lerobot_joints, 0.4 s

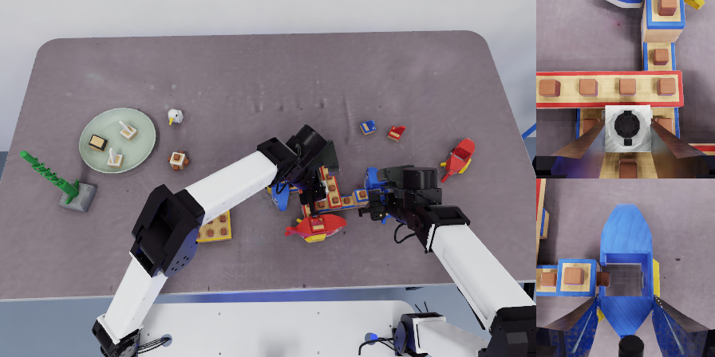R joints 3 74 39 -23 -3 -5, 305 -275 61, 50 8 -86, 15 -99 0, 40. L joints -47 131 108 -41 15 31, 339 -125 50, 7 -49 -87, -99 -15 0, 31. Camera 2 5 866, 41 -1 -91, 0 -100 1
{"right_j1.pos": 2.6, "right_j2.pos": 73.9, "right_j3.pos": 38.6, "right_j4.pos": -23.0, "right_j5.pos": -2.6, "right_j6.pos": -5.1, "right_grip.pos": 46, "left_j1.pos": -47.4, "left_j2.pos": 131.3, "left_j3.pos": 107.6, "left_j4.pos": -40.7, "left_j5.pos": 15.3, "left_j6.pos": 31.4, "left_grip.pos": 36}

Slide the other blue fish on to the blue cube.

{"right_j1.pos": 5.8, "right_j2.pos": 73.4, "right_j3.pos": 38.2, "right_j4.pos": -23.0, "right_j5.pos": -0.4, "right_j6.pos": -2.1, "right_grip.pos": 0, "left_j1.pos": -47.5, "left_j2.pos": 132.5, "left_j3.pos": 106.2, "left_j4.pos": -43.1, "left_j5.pos": 12.6, "left_j6.pos": 31.2, "left_grip.pos": 0}
